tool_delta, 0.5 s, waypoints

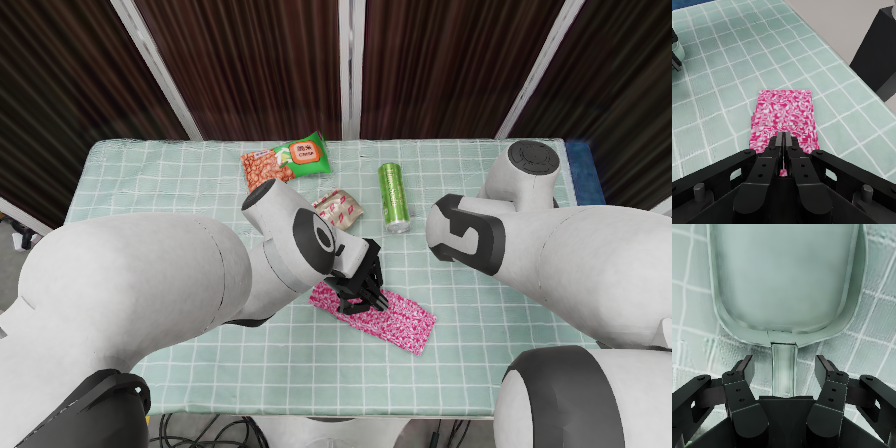R 249 837 335, 0 100 0, 26 0 -96, 60. L 43 805 212, 57 76 -31, -48 0 -88, 1. Camera 869, -4 90 42, 100 5 0

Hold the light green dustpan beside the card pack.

R500499501500500500457 L500500500500500500499
